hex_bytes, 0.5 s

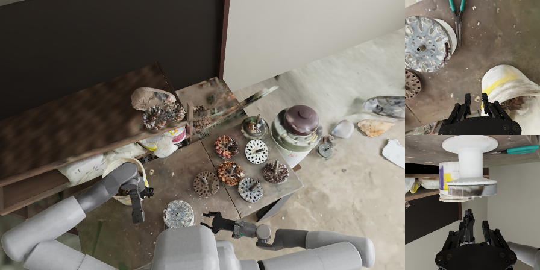R -2 1112 208, -94 24 25, -26 0 -96, 32. L -255 1050 294, 1 100 0, -99 1 -15, 20. Camera 1276, -1 87 50, 100 1 0

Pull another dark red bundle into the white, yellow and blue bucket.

8008008008008008009049AB64E9007F980690CB5F
